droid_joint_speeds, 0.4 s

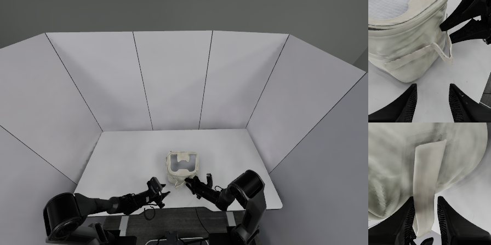R joints 33 105 -11 -18 -65 101, 246 -77 81, 59 70 -39, -40 -16 -90, 26. L joints -50 87 -19 5 -28 2, 205 44 91, 47 -65 -60, -83 -56 -5, 39. Camera -89 -34 904, 70 -3 -71, -3 -100 1

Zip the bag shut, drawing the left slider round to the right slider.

[0.03, 0.01, 0.01, 0.05, -0.02, -0.01, 0.84, 0.24, -0.16, -0.30, 0.06, 0.84, 0.63, 0.60]
